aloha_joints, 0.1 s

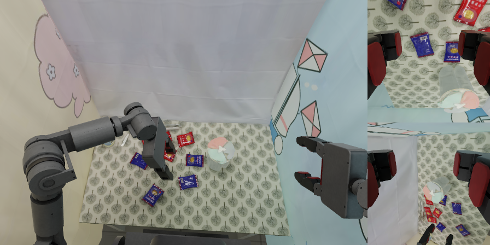R joints 103 108 66 94 -155 -74 -117, 380 -398 439, 56 1 -83, -83 -3 -56, 106. L joints -57 99 -144 78 14 67 -145, 418 95 177, -2 -21 -98, 100 -5 -1, 106. Camera 37 11 1261, 49 3 -87, 6 -100 0
[-0.987, 1.730, -2.521, 1.353, 0.248, 1.164, -2.524, 1.00, 1.803, 1.879, 1.155, 1.642, -2.699, -1.288, -2.048, 1.00]

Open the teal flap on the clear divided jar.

[-0.973, 1.751, -2.530, 1.367, 0.246, 1.126, -2.542, 1.00, 1.803, 1.879, 1.155, 1.642, -2.699, -1.288, -2.048, 1.00]
